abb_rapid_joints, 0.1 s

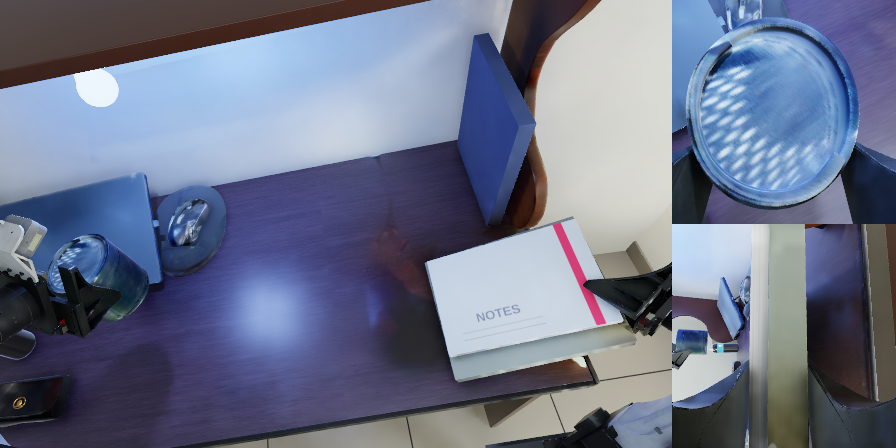R joints -66 107 46 -60 -78 -47, 221 -346 95, 85 50 -18, -1 -32 -95, 36. L joints 46 85 76 -55 53 57, 305 397 228, 76 -36 -54, -42 -91 1, 84. Camera 2 -3 738, 55 5 -84, -13 -98 -14
T_ROB_R: MoveAbsJ [-65.6,107.1,46.0,-59.5,-78.3,-46.9], vmax, fine, tool0;
T_ROB_R: g_MoveTo 36.0;
T_ROB_L: MoveAbsJ [46.5,84.5,75.9,-55.0,52.9,57.2], vmax, fine, tool0;
T_ROB_L: g_MoveTo 84.3;

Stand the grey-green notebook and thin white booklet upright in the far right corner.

T_ROB_R: MoveAbsJ [-65.3,104.9,45.5,-58.5,-79.2,-44.0], vmax, fine, tool0;
T_ROB_R: g_MoveTo 20.3;
T_ROB_L: g_MoveTo 67.6;
